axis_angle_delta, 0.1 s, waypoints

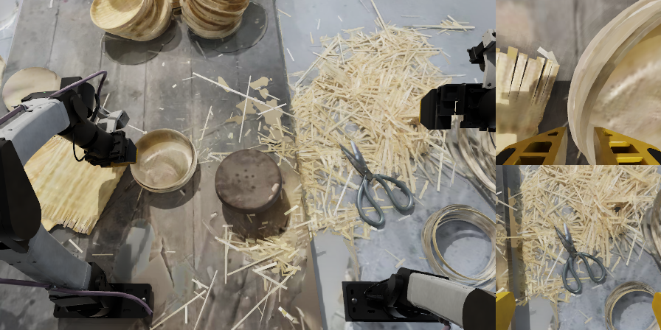R 279 -350 321, 49 1 -87, 1 -100 -1, 94. L 314 292 54, 1 -30 -95, 6 -95 30, 17. Camera -23 -14 801, 40 2 -92, 0 -100 -2

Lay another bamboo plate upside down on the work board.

right position: 0.0 0.0 0.0; rotation: -0.13 -0.97 0.21 0.1
left position: -0.1 0.0 -0.3; rotation: -0.92 0.26 -0.30 1.1; gripper: 1.6
